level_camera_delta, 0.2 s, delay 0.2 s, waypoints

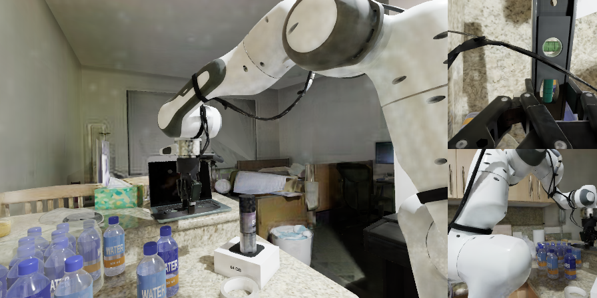R -120 184 700, -2 100 -1, 56 0 -83, 38. Camera 386, 0 -1 100, 100 3 0

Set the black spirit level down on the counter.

R469637518501501497489
